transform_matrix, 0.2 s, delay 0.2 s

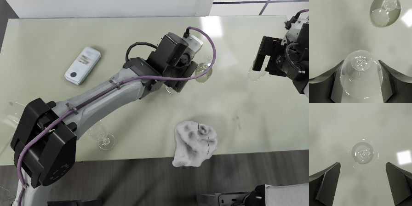R 421 -403 119, 72 -16 -68, -22 -98 0, 82. L 406 -105 86, 50 -51 -70, -71 -70 0, 55. Camera 58 -5 718, 37 -3 -93, -4 -100 2
right matrix: 0.663 -0.218 0.716 0.421 -0.150 -0.976 -0.159 -0.403 0.733 -0.001 -0.680 0.119; gripper: 0.082
left matrix: 0.493 -0.709 0.504 0.406 -0.491 -0.705 -0.512 -0.105 0.719 0.005 -0.695 0.086; gripper: 0.055

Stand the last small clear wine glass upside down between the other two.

right matrix: 0.633 -0.155 0.759 0.393 -0.423 -0.890 0.171 -0.317 0.649 -0.429 -0.629 0.219
left matrix: 0.671 -0.525 0.523 0.401 -0.015 -0.715 -0.698 -0.066 0.741 0.461 -0.488 0.231; gripper: 0.015
